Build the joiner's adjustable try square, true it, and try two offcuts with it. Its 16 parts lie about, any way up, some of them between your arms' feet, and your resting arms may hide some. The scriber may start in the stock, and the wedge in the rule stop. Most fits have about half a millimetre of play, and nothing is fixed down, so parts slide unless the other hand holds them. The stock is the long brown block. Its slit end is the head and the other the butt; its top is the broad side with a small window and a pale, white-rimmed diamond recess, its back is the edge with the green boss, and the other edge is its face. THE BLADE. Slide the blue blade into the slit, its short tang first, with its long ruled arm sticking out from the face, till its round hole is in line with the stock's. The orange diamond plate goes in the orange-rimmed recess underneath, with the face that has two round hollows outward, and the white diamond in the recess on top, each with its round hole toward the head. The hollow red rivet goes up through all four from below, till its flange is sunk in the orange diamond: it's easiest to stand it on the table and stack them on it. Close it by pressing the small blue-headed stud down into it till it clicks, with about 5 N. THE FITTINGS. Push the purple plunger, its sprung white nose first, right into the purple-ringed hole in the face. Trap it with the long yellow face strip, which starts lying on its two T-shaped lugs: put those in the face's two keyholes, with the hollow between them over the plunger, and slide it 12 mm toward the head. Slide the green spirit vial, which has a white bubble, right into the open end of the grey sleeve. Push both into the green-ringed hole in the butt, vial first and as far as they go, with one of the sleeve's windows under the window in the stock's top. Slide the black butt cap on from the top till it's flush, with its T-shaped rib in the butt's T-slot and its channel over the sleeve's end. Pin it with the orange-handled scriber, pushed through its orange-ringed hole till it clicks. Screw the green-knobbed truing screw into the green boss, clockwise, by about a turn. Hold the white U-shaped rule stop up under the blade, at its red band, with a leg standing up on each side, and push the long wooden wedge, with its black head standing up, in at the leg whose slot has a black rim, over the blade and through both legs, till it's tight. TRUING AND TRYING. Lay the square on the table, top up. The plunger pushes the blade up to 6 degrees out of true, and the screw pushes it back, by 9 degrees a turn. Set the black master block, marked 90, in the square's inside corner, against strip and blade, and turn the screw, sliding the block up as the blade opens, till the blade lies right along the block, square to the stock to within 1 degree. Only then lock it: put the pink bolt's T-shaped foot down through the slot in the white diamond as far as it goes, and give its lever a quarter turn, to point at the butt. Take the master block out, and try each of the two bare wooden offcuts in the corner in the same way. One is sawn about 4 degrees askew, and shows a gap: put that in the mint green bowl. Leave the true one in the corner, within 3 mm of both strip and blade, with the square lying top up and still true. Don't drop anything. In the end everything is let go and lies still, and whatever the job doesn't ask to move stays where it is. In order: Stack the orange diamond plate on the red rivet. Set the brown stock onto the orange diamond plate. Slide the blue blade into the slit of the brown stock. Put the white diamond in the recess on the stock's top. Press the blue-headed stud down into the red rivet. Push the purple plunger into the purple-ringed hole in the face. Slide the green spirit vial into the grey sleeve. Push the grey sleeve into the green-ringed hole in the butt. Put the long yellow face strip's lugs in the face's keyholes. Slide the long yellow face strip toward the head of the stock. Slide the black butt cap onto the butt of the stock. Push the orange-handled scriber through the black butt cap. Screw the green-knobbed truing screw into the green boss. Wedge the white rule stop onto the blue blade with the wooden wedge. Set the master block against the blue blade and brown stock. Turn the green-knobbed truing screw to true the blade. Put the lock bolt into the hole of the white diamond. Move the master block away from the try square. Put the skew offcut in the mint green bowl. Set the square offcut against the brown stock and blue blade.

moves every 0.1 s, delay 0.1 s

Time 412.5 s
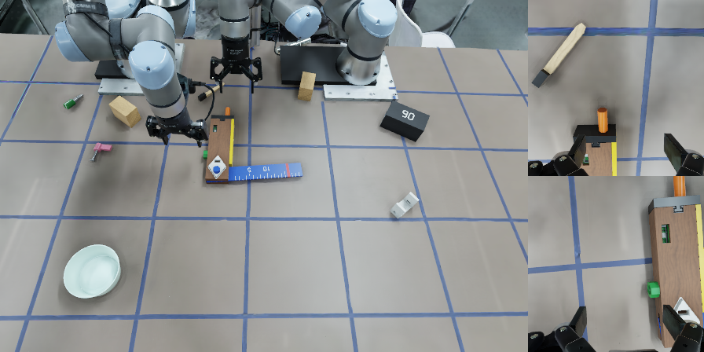C560 R445684379502599510600499492087 L486683426501597474600499501087

R396504499498509500500
R393505508499509500500
R390506519499510500500
R382507530499511501500
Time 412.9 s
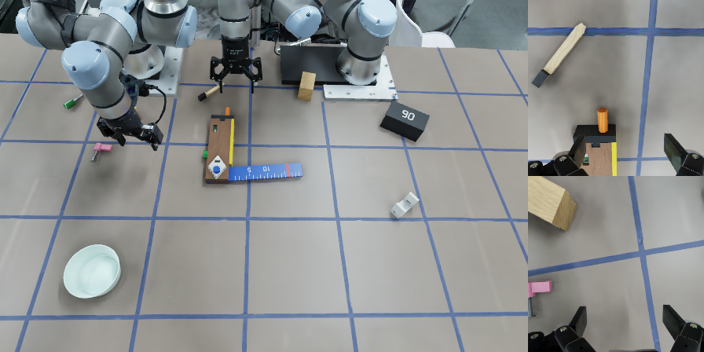C560 R420685379503600509599499484087 L487683426501597474600499501087

R377509542498512501500
R406507537499510501500
R410508545499510501500
R416509553499510501500
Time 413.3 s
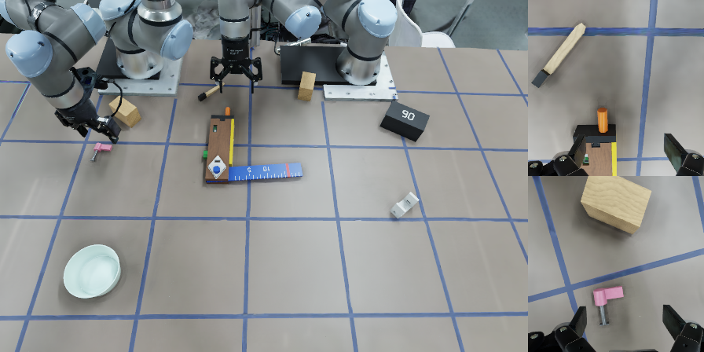C560 R391687388503600507597499474087 L487683426501597474600499501087

R417510562499511501500
R420511570499512501500
R429511573500512501500
R439511573500511501500
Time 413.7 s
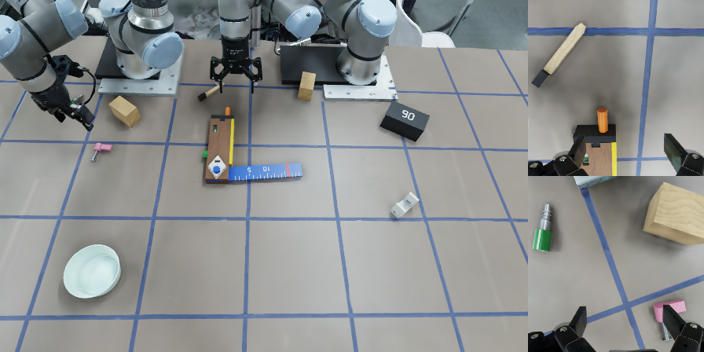C560 R373688400503600506594499467087 L487683426501597474600499501087

R450510569500510501500
R461510563500509501500
R471509555500507501500
R479507544501506500500
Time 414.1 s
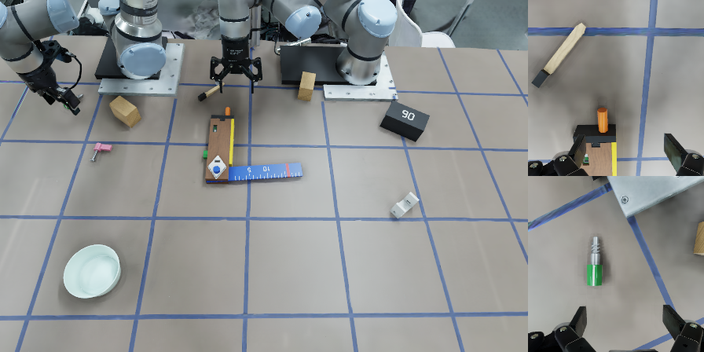C560 R360691417502600506591500458087 L486683426501597474600499501087

R486506532501504500500
R492504521
R496503512
R499502507
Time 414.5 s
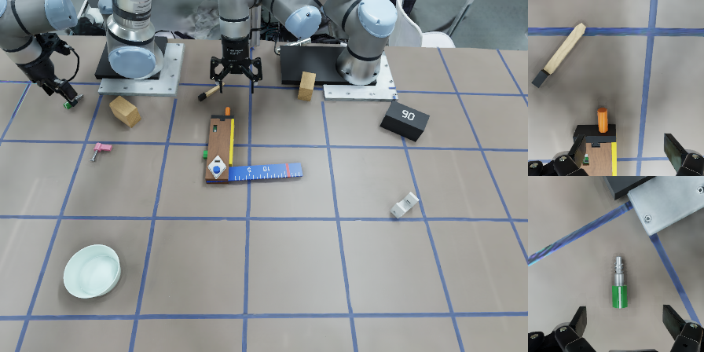C560 R356692426502600506589501455087 L486683426501597474600499501087

R500501504
R500501502
R501500502
R501500501
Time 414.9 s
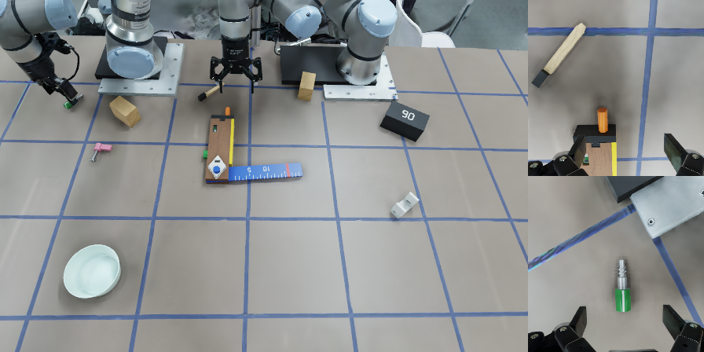C560 R355692427502600506589501455087 L486683426501597474600499501087

hold
hold
hold
R500503500500500500460
R500504499500500500460
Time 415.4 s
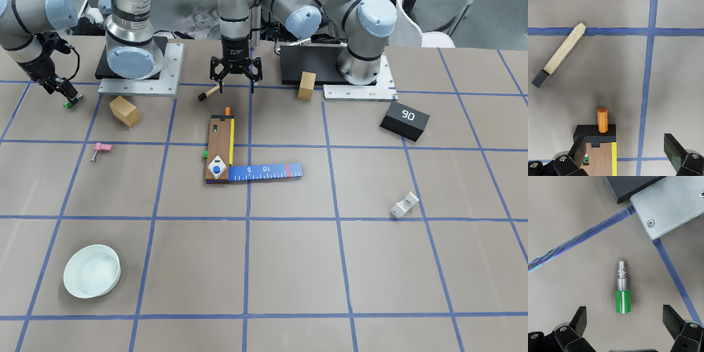C560 R356692427502600506589501455087 L486683426501597474600499501087

R499506499500500500460
R499507499
R499507499500500500467
R499507499500500500481
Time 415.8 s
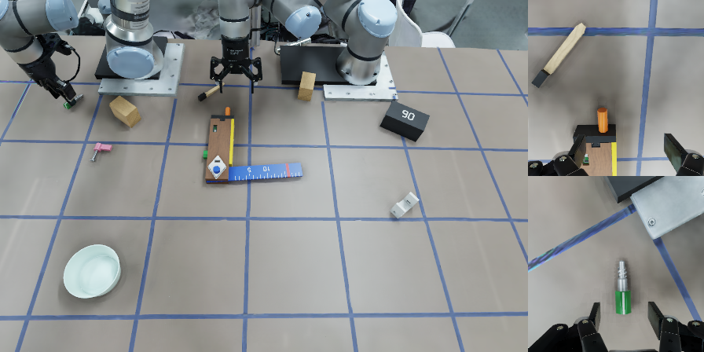C560 R355694427502600506589501455052 L486683426501597474600499501087

R500506499500500500493
R500505499500500500493
R500505500
R500505500
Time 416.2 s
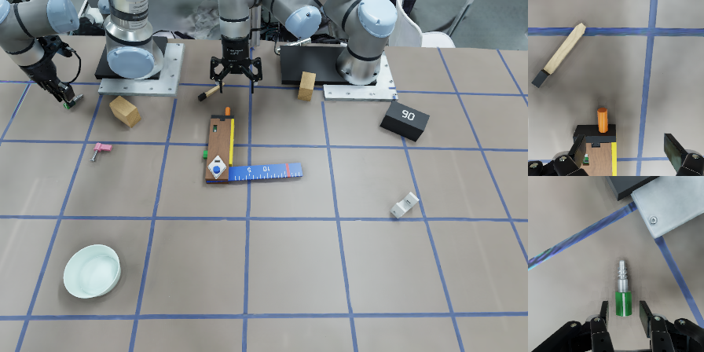C560 R355695427502600506589501455039 L486683426501597474600499501087

R500505500
R500504500
R499504500
R499504500
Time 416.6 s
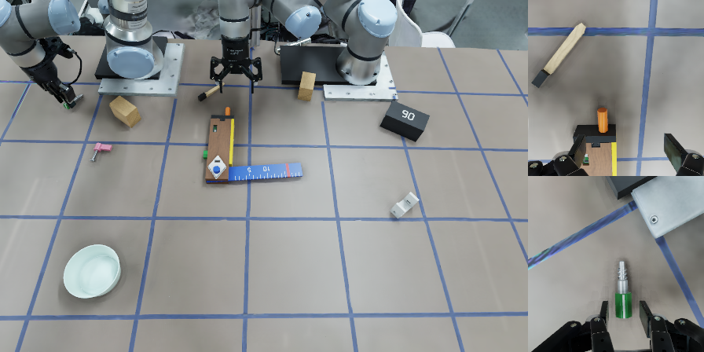C560 R356696427502600506589501455039 L486683426501597474600499501087

R499504500
R500504500
R500504500
R500504500
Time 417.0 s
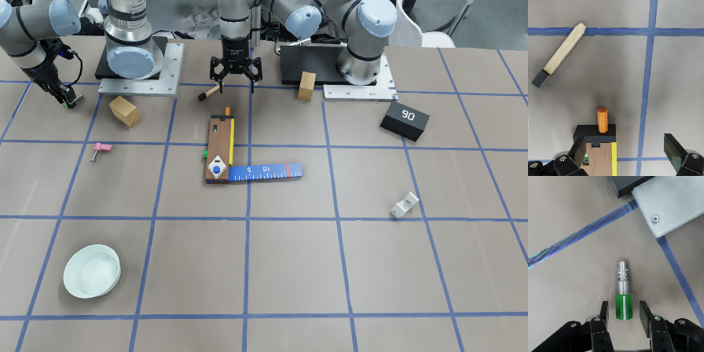C560 R355697427502600506589501455039 L486683426501597474600499501087

R500504500
R499503500
R499502500
hold
